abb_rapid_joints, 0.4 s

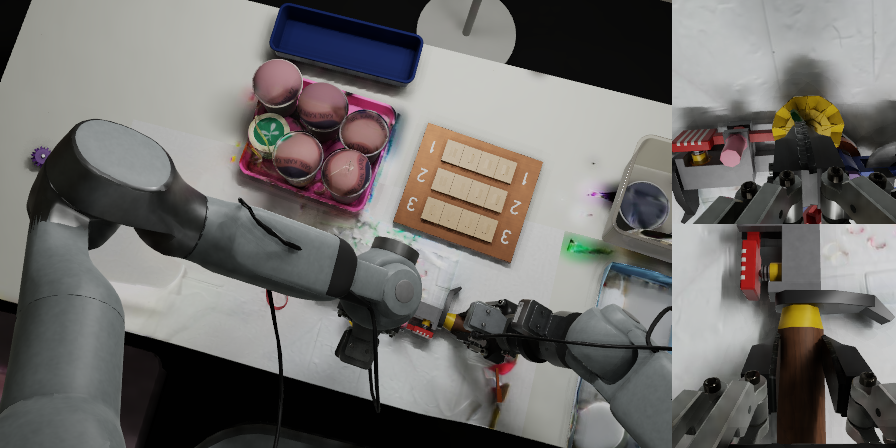R joints -35 44 -46 80 14 -11 -31, 323 -110 18, 6 49 -87, 99 -11 0, 28. L joints 2 -71 87 -90 39 -8 57, 288 31 55, 1 0 -100, 12 99 0, 0. Camera 142 42 1317, 22 6 -97, 26 -97 0
T_ROB_R: MoveAbsJ [-35.5,44.1,-46.0,79.5,14.3,-10.8,-31.3], vmax, fine, tool0;
T_ROB_R: g_MoveTo 27.6;
T_ROB_L: MoveAbsJ [2.0,-70.7,87.3,-89.8,39.0,-8.0,57.3], vmax, fine, tool0;
T_ROB_L: g_MoveTo 0.0;

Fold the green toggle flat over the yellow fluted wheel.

T_ROB_R: g_MoveTo 42.9;
T_ROB_L: MoveAbsJ [2.1,-70.8,87.3,-89.6,39.1,-8.0,57.3], vmax, fine, tool0;
